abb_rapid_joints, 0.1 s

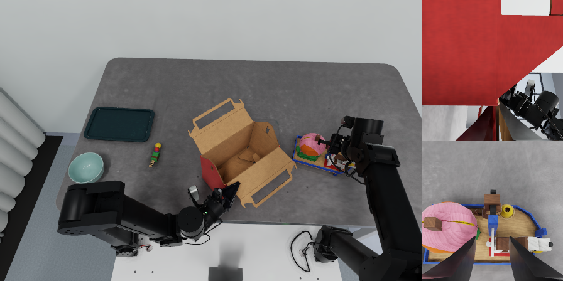R joints -9 61 51 -40 5 6, 293 -364 167, 61 -19 -77, -29 -96 0, 30. L joints -84 85 16 70 -40 -90, 149 -27 166, 73 -68 -1, 2 1 100, 2. Camera -137 34 872, 53 2 -85, 3 -100 -1
T_ROB_R: MoveAbsJ [-8.9,60.5,51.3,-39.8,4.9,6.2], vmax, fine, tool0;
T_ROB_R: g_MoveTo 29.9;
T_ROB_L: MoveAbsJ [-84.3,84.5,15.8,70.0,-40.1,-90.1], vmax, fine, tool0;
T_ROB_L: g_MoveTo 2.4;

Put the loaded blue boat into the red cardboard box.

T_ROB_R: MoveAbsJ [-8.5,59.0,52.6,-42.3,5.6,6.9], vmax, fine, tool0;
T_ROB_R: g_MoveTo 30.5;
T_ROB_L: MoveAbsJ [-84.3,84.5,15.9,69.8,-40.1,-90.1], vmax, fine, tool0;
T_ROB_L: g_MoveTo 0.0;
